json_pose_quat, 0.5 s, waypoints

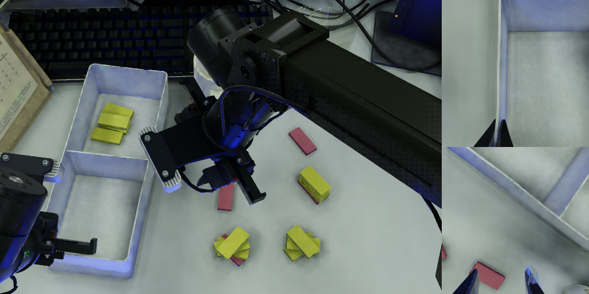R 327 -4 100, -3 36 -93, 87 47 15, 34. L 260 189 60, 56 -8 -83, -14 -99 0, 2. Camera -5 -5 711, 51 -4 -86, -1 -100 4
{"right": {"position": [0.327, -0.004, 0.100], "rotation": [0.106, -0.491, -0.851, -0.150], "gripper": 0.034}, "left": {"position": [0.260, 0.189, 0.060], "rotation": [0.021, 0.953, -0.065, 0.294], "gripper": 0.002}}

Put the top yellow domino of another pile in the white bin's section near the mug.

{"right": {"position": [0.270, -0.059, 0.071], "rotation": [0.125, -0.369, -0.920, -0.048], "gripper": 0.035}, "left": {"rotation": [0.021, 0.953, -0.066, 0.294], "gripper": 0.000}}
